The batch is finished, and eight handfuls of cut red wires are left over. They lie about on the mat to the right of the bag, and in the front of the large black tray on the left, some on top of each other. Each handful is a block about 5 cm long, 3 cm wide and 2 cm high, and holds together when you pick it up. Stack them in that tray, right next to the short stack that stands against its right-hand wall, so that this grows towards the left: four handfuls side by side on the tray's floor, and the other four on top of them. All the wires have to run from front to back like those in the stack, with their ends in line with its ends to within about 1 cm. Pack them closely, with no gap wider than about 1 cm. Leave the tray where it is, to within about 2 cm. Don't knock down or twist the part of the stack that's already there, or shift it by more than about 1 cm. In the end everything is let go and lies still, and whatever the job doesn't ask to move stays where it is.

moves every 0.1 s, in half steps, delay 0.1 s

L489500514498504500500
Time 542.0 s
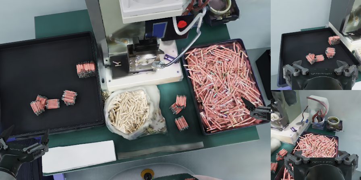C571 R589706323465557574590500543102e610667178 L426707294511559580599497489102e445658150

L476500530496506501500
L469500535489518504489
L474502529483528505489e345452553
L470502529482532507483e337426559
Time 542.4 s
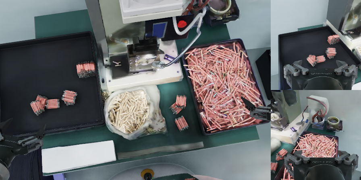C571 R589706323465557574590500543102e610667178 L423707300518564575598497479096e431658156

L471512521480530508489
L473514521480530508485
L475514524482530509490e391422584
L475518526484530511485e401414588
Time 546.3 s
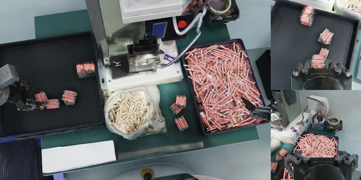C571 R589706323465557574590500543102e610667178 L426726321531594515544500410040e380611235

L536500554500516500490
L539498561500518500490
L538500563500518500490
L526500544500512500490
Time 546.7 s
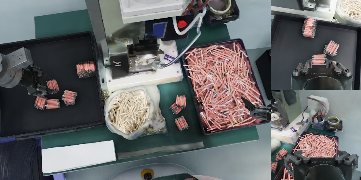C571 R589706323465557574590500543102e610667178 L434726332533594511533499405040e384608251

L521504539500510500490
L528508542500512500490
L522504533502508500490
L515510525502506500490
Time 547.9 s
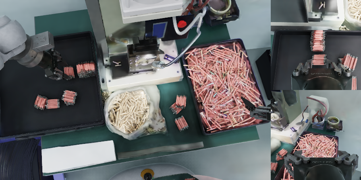C571 R589706323465557574590500543102e610667178 L444733345533594506519499402040e394610271

L507510507
L505510505502502498490
L507510505e509494514
L503504505e510490512
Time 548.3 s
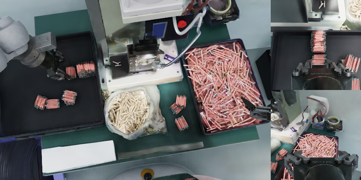C571 R589706323465557574590500543102e610667178 L445736345534594505518499402040e395611273

L499500504
L499496506
L501498504
L501498504
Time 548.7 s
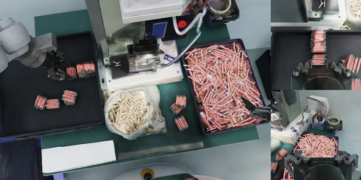C571 R589706323465557574590500543102e610667178 L445736345534594505517500401040e396610274

L502498502
hold
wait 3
L508500502
L516500503
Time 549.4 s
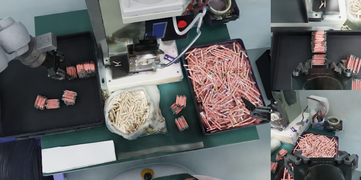C571 R589706323465557574590500543102e610667178 L445736346534594506517500401040e396610274

L514504501
L506506499
L500506498498500502514
L500504498498500502513
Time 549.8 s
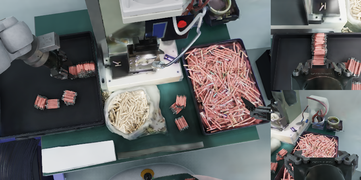C571 R589706323465557574590500543102e610667178 L447736346534594506517500401041e396610275

L500502500500500500511
hold
L498502498
hold
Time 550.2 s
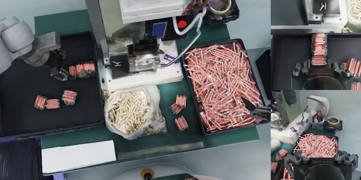C571 R589706323465557574590500543102e610667178 L447736346534594506517500401052e396610275

hold
L493484496500498500500
L487468493500496500500
L487462493500480502500
L492468488500468502500
L498472481498466502505
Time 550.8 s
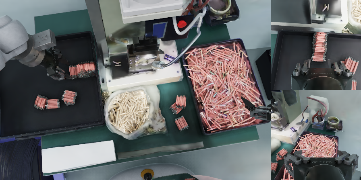C571 R589706323465557574590500543102e610667178 L444731345532594509527500404052e394608271

L500474480498468502505
L504476478500468502506
L503480474500466502500e485482464
L506482471500468500500e488480469
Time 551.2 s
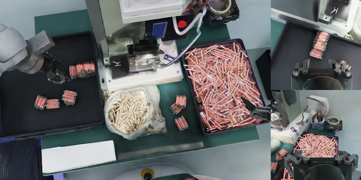C571 R589706323465557574590500543102e610667178 L443727342527595516551500414058e389607262

L504486468500468502500
L503494464498466502505
L509494465498466502505
L509496463496466501500e503466495
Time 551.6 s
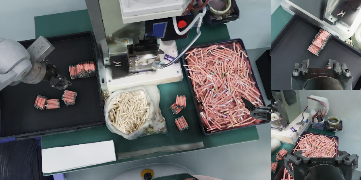C571 R589706323465557574590500543102e610667178 L443725336521595522572500430061e386605255

L507498463497466504500
L507498465498466502500
L510500459496466499500e500486492
L506498469498468502500e506476501
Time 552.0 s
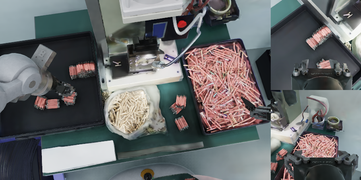C571 R589706323465557574590500543102e610667178 L444724329514596524588499452063e386602253

L507498475499474504500
L506500479498480502500
L507500485498490500500
L504498491500492500500e515464515
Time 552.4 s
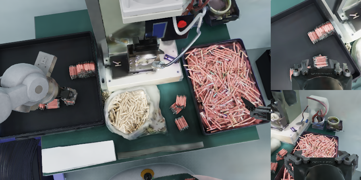C571 R589706323465557574590500543102e610667178 L445724325508596525595500469063e386599253

L502498488500488500500e518458520
L498498487500488502500
L501500486498486500500
L505500487500486500500
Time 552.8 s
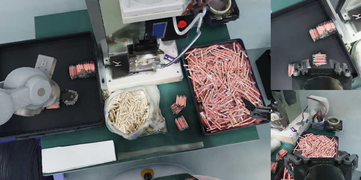C571 R589706323465557574590500543102e610667178 L445724322506597525597499478063e388594255

L502498492500492500500e514476513
L503500495e514476513
hold
hold
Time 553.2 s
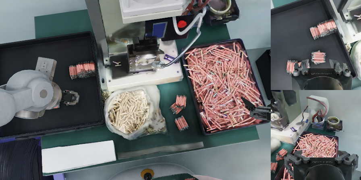C571 R589706323465557574590500543102e610667178 L446724321505597525598499482063e390592257

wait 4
L501516504500502500500
L502534509500506500500
L501542506
L500536508
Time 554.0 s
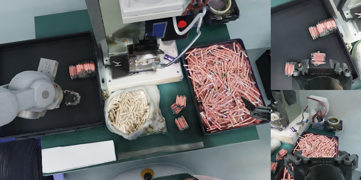C571 R589706323465557574590500543102e610667178 L446728322506597525598499480063e391593260

L501520506500500500462e512500523
L500506502500500500462e508494512
L498500500500500502471
L498500500500500500485
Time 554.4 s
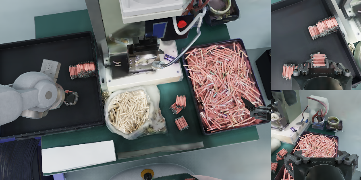C571 R589706323465557574590500543102e610667178 L446732323506597525598499480040e393593264

L500500500500500500485
L500500500500500500485
L495486503
L493474505
L491474515502514500490
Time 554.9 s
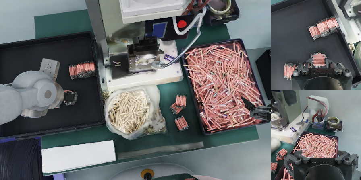C571 R589706323465557574590500543102e610667178 L445730323506597525598500480040e393592263

L490484518500530500490
L485490526500536500490e520466514
L482492531500536500490e530460524
L480494531500538502490
